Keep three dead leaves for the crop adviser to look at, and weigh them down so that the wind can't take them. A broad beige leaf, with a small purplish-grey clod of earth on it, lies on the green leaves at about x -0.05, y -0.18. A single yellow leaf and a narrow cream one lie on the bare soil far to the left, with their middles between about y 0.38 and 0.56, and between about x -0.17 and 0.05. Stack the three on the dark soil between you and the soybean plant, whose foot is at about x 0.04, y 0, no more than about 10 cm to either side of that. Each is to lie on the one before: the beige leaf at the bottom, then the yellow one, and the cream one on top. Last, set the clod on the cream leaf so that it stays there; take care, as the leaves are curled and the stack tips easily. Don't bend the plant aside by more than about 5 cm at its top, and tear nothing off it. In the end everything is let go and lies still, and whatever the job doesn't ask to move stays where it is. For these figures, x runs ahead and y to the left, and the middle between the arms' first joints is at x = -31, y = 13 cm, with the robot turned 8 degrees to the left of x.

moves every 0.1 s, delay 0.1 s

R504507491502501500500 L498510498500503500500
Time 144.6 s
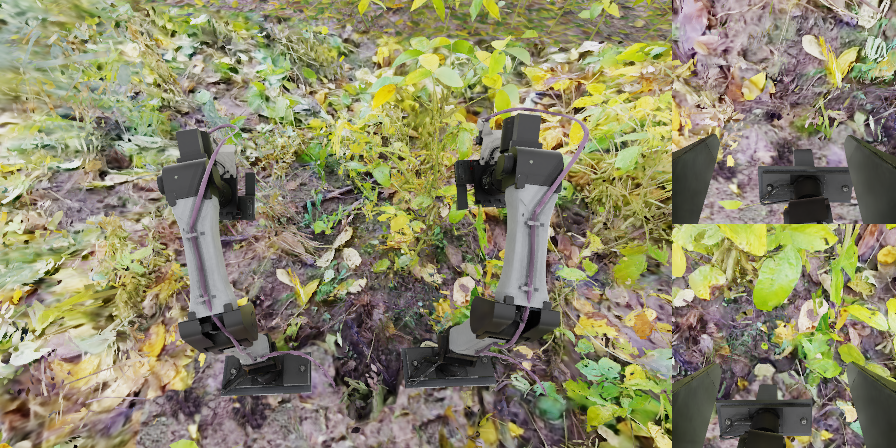C558 R573674368498587549600500503087 L433675363498589546600501502087

R508514482504503499500 L495520496500506500500
R512520471506504499500 L493530492499509500500
R513519466508504498500 L495531490500513500500
R513520466508503498500 L496531489501515500500
R508515477506501499500 L499520492502514500500
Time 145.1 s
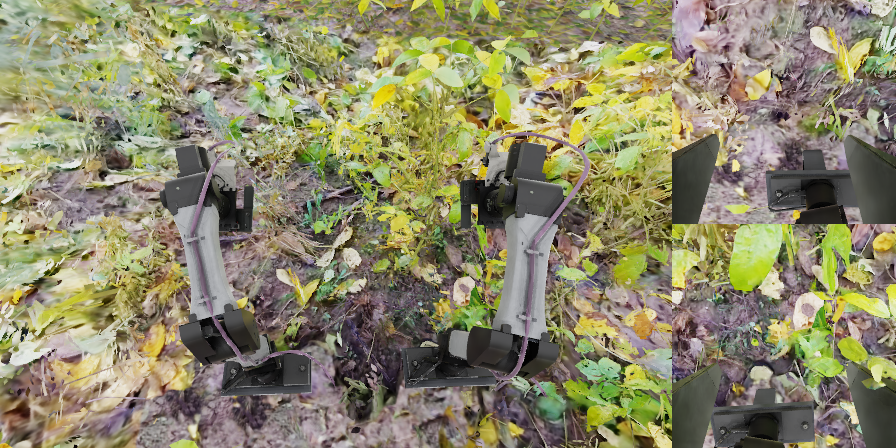C558 R577682359503585553600499496087 L429686362499590543600502498087

R508520481506501499500 L499521493502514499495
R509526482507501499500 L498525494503515499495
R510533477507502498500 L497532492501516499500
R506523482506501498500 L500524494501515499500
R504525487504499499500 L499523495502515499500
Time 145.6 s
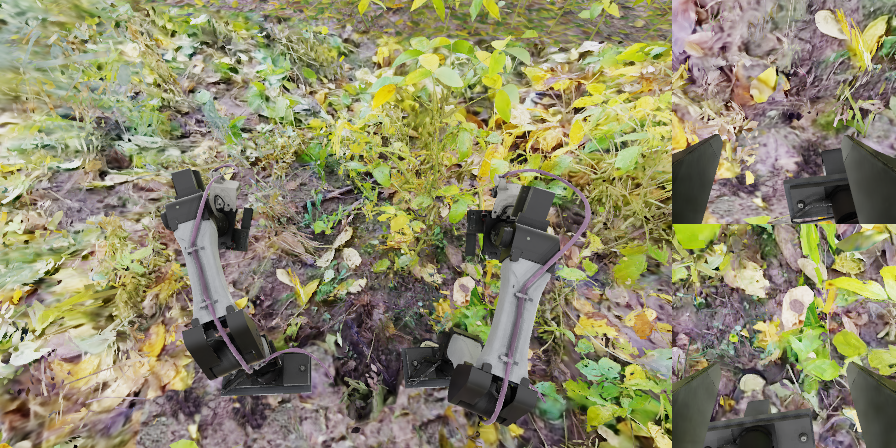C558 R582693349508580559599497490087 L426699358505591541599501485083

R506531491503498499500 L497526495504515500500
R507539489 L497532493503516499500
R504529491502497500500 L500524494502515499500
R502529496502497500500 L499523496503515499500
R502533500503496499500 L497526497504515499500
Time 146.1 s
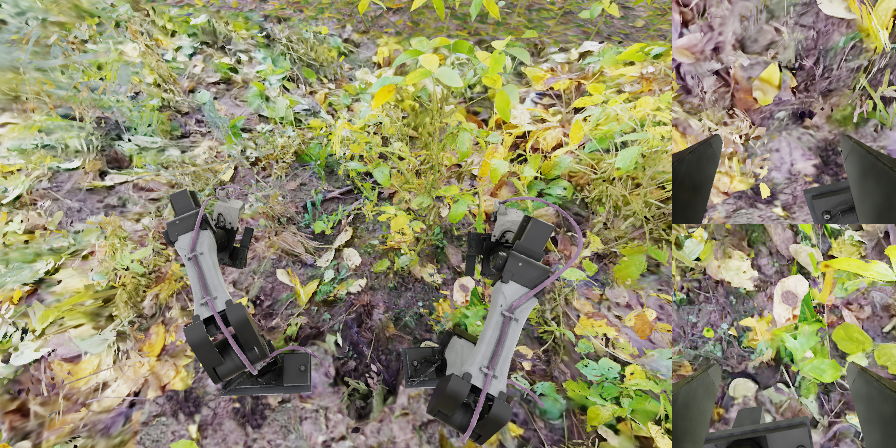C558 R585706345510579561599497488087 L424712355511592538596500472083

R502541499502497500500 L497533494502516499500
R501532498 L499525496502514499500
R500531500 L499527497502515499495
R501533503502497499500 L497531497502515498495
R501541502 L497537494501516498500
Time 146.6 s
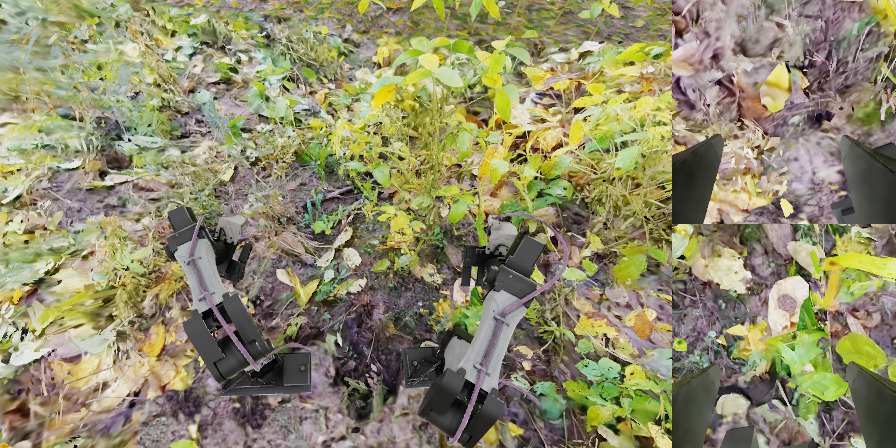C558 R586719345510578562599496489087 L421722353515592538592502461081

R500532500 L499529496501514498500
R500532501 L499528496502515498500
R502535504502499499500 L497530497503515498500
R501544501 L497537494502516497500
R499536498 L500529496502514497500
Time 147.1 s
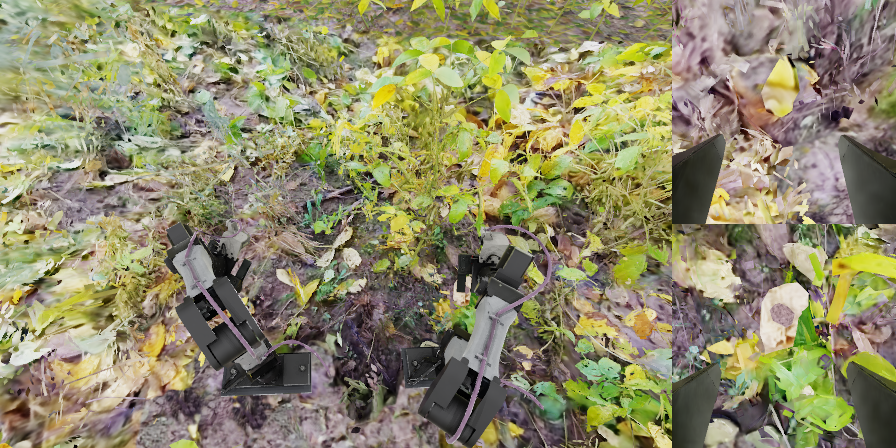C558 R588733347511575565599494490087 L418735350520592533586500449079

R500533498 L500526497502514498495
R502530501 L499524499503513498495
R501531500 L499525497502512498500
R498528498 L501522497502510497500
R498523498 L501517499503509498500
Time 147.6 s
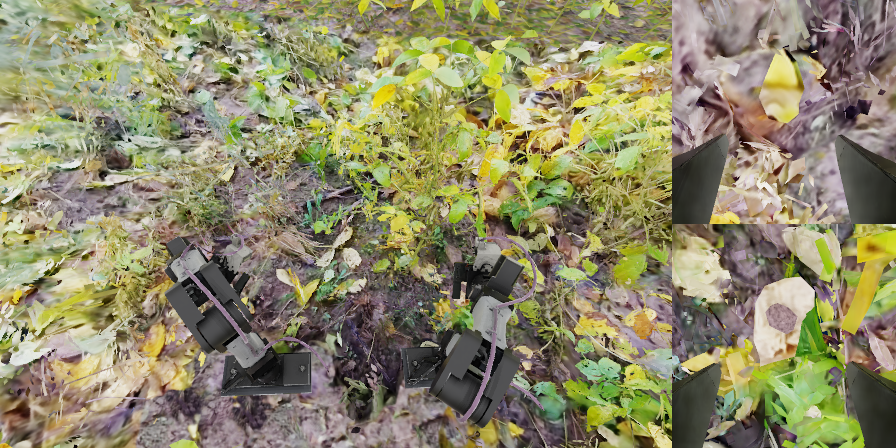C558 R589749348511576564599495489087 L415748347525593528578498437074

R499514498 L503511500503507498500
R499512498 L504509500503506497500
R499510500 L503509501503506497500
R499511499501498500500 L503510501503505497500
R498511498 L504509501503505497500
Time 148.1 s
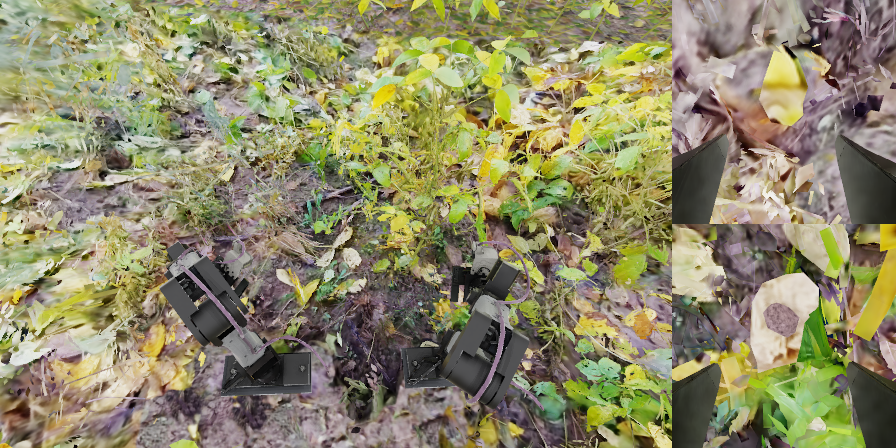C558 R589754348511577563599495489087 L414752346526593527574499433074

R498511498 L504509500503505497500
R498511499 L504509501503505497500
R498509499 L505507501502504497500
R498506498 L505505501502503497500
R498503498 L505503502503502497500
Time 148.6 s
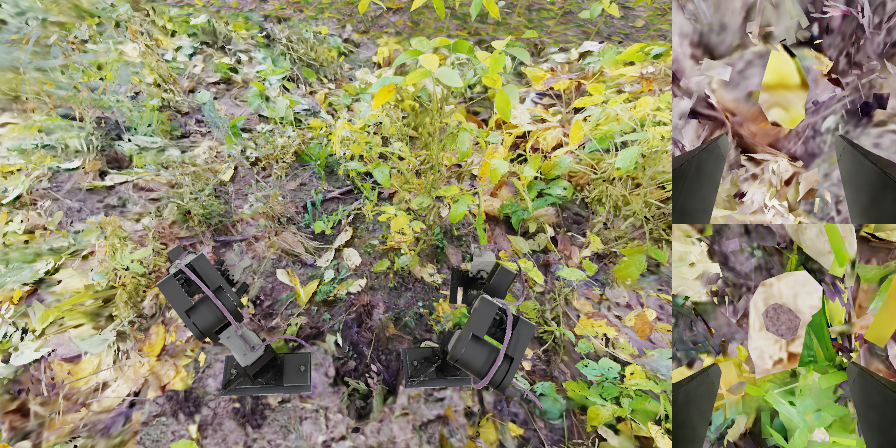C558 R589758348511576564599495490087 L413755346527593526571499430074

R498501499 L505502502503502497500
L505502502503502497500
L506502502502502497500
L505501502502501498500
L503500501
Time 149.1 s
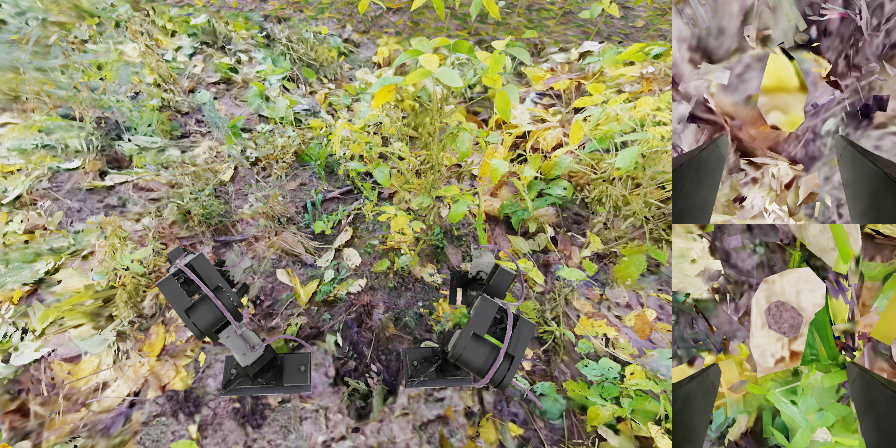C558 R589759348510577563599495490087 L414756346528592526570498429074

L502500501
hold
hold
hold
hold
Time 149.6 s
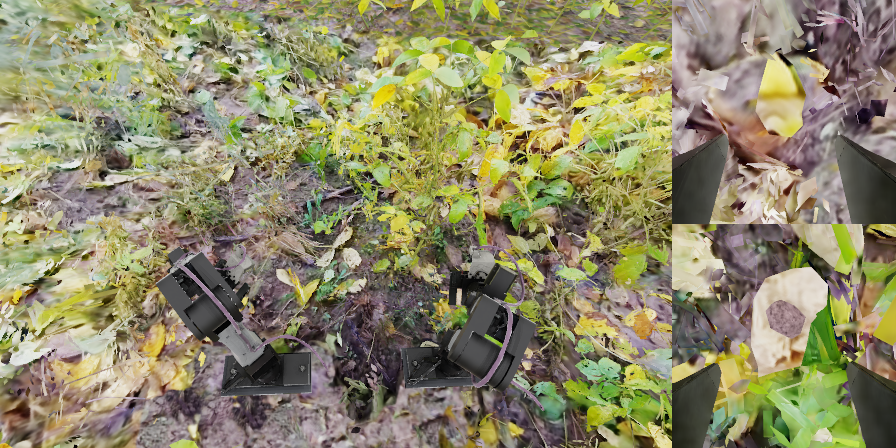C558 R588759348509576564599495491087 L415756346530591527570498429074

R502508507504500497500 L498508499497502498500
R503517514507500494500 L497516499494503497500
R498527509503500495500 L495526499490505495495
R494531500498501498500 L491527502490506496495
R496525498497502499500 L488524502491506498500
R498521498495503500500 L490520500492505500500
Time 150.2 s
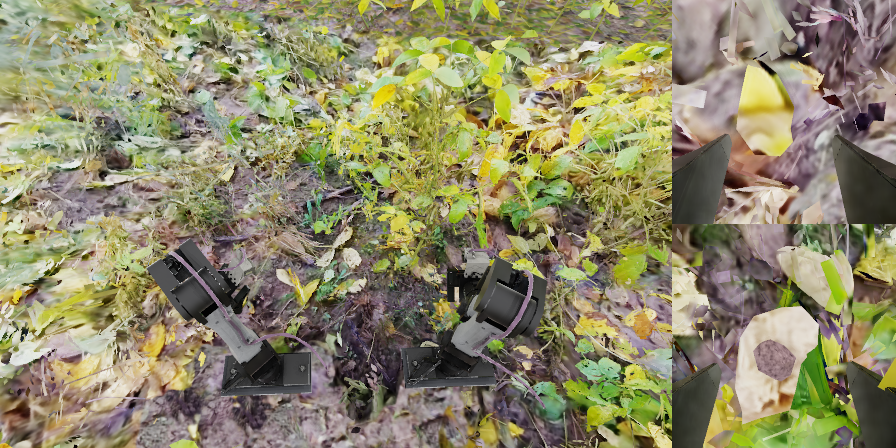C558 R591764355515566573599486492087 L415765345538591517567486427070

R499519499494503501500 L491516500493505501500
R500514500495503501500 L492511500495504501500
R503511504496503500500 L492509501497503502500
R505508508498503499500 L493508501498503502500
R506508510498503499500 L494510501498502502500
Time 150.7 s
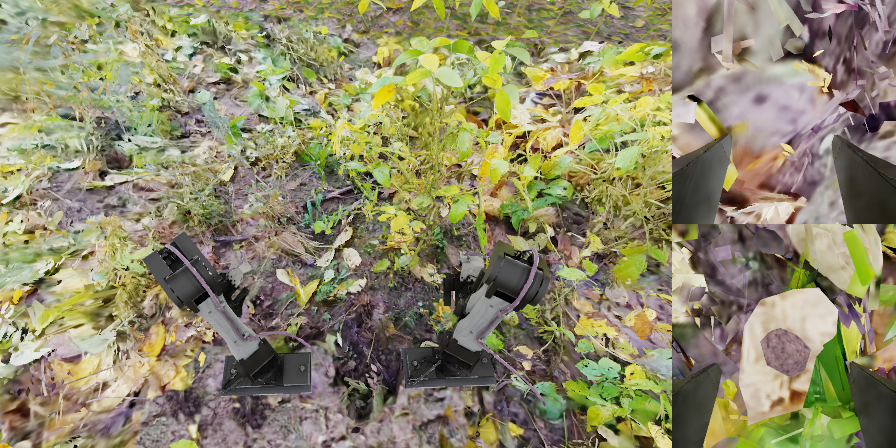C558 R590770353515571569599486492087 L414771345541590511564480426069

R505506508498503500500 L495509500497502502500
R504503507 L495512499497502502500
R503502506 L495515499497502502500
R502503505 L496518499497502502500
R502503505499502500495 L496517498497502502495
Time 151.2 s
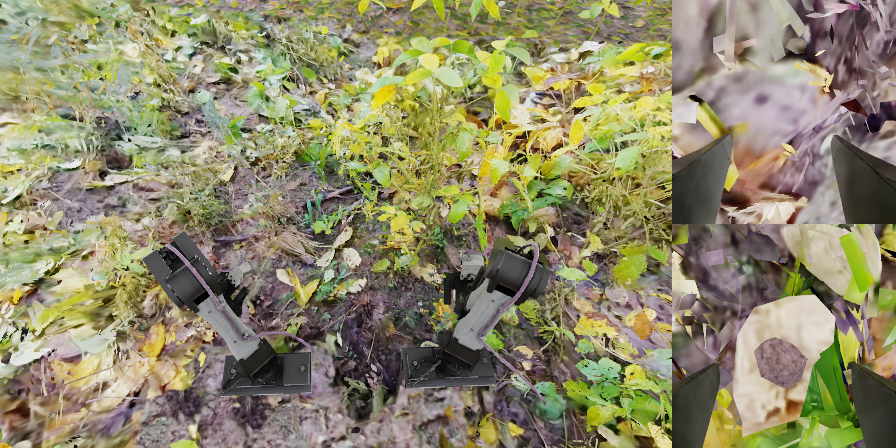C558 R591771354516572568599486491087 L414771345541590511564480426068

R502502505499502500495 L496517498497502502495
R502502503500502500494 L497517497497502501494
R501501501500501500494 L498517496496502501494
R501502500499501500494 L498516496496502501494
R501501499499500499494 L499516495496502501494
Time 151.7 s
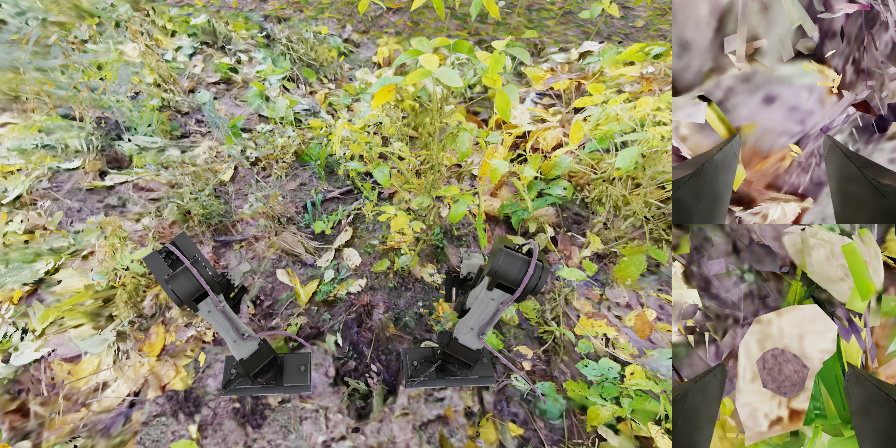C558 R590772356516571568599487491078 L413771346540591512564482425056

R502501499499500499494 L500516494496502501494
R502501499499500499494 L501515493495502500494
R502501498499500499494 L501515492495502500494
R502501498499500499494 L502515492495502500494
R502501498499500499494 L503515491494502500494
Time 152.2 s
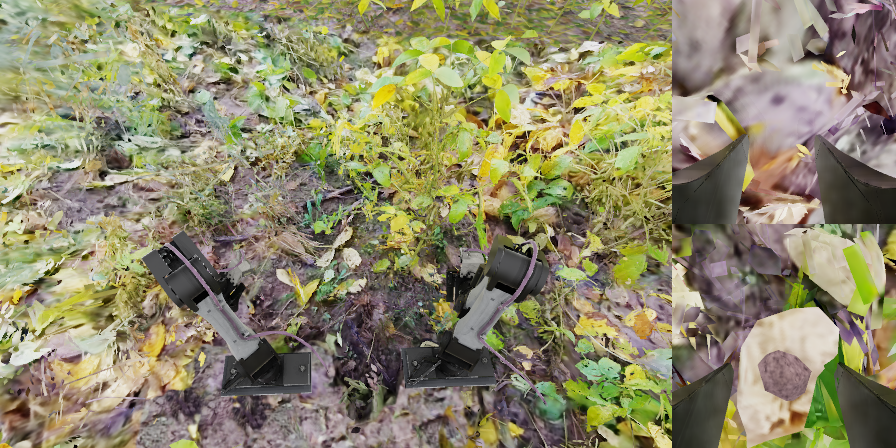C558 R590772356516571568599487491069 L412772347539591513564483425044

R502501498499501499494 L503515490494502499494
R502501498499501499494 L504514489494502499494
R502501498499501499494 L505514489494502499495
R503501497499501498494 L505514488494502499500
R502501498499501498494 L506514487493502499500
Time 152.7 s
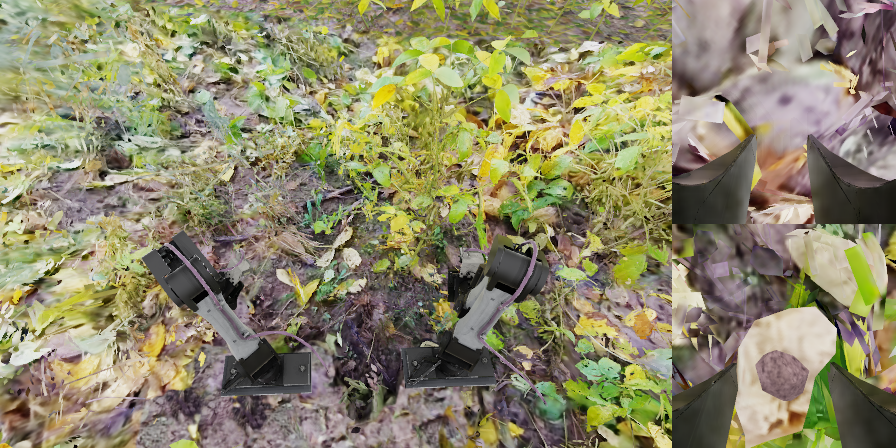C558 R590772356515571568599488491061 L411772348539591514564485425034

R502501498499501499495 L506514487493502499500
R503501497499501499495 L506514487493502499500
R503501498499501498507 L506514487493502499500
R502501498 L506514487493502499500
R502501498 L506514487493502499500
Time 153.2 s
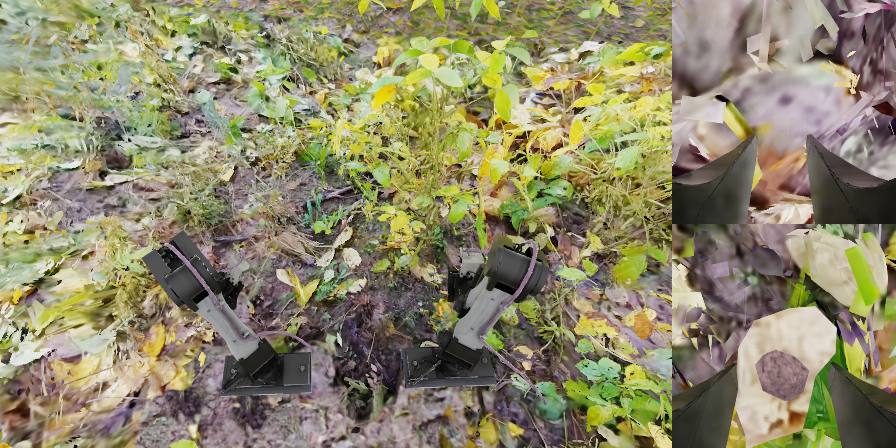C558 R590772356515571568599488491061 L411772348539591514564485425034

R503501497 L506514487493502499500
R503501497 L506514487493502499500
R503501497 L506514487493502499500
R502501497 L506514487493502499500
R502501498 L506514487493502499500
R503501497 L506514487493502499500
R503501497 L506514487493502499500
R503501497 L506514487493502498500
R503501497 L506514487493502498500
R503501497 L506514487493502499500
R500495497 L504505491495501499500
R497490496 L502496494498501499500
R489485497498502499500 L498484498499500500513
R479480503499501500500 L495473502500500501513
R467479508502505502500 L486469510504496504520
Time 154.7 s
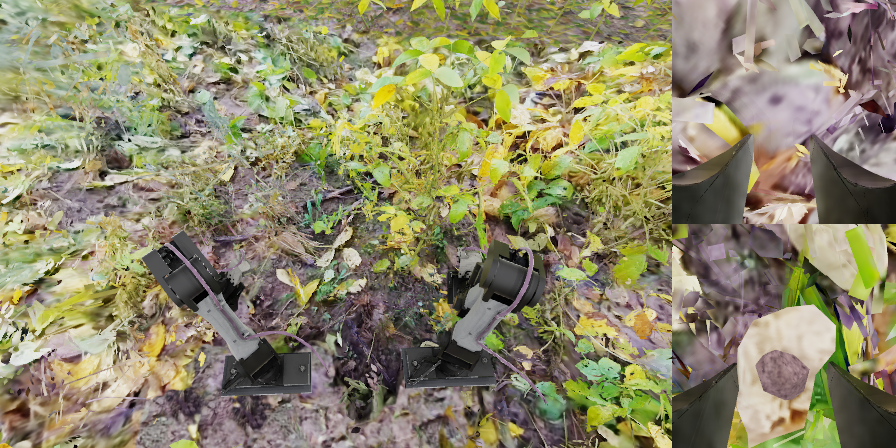C558 R589771353518576562598484491060 L413771346541590512563481425042

R462479512506510504500 L476470518508491508513
R471484510507512505500 L480477514506491506507
R471488506509519508500 L481481514506486506510
R466491503511523511500 L479483517508482507510
R473493503510519510500 L483484513506484506506
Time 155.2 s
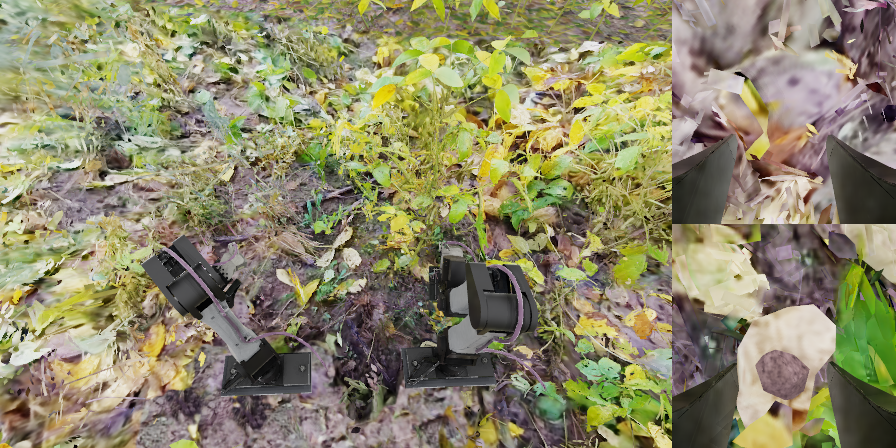C558 R575767354521577560598484486060 L408764350534592521570490429064

R473494501511522512500 L491487506504486502505
R467496498511524512500 L494491504503488501505
R471495501511520512500 L495492503502490501500
R471494504513520511500 L497492503501493501500
R465496503512519509500 L498493502501495501500
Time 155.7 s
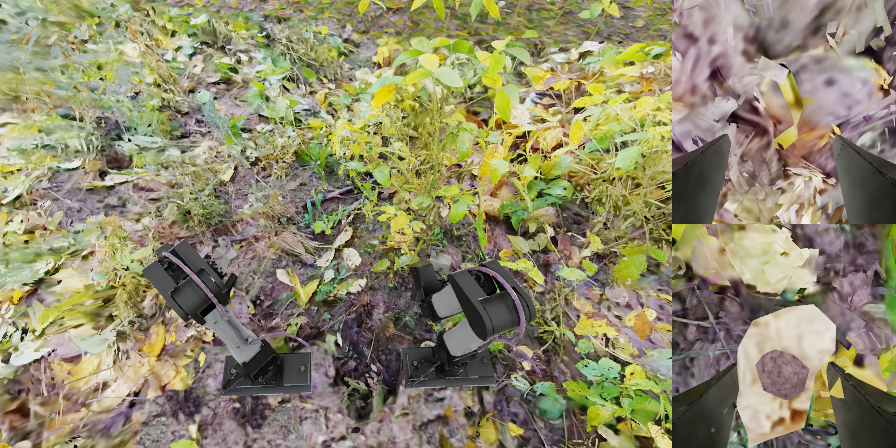C558 R563767351529575560594491467060 L404761353527592530579497439071

R462498501511517509500 L498493502501496501500
R460497502513518509500 L498493502501497501500
R458497501513518509500 L498493502
R454499499513517509500 L499495501
R453502500515517510500 L499497501
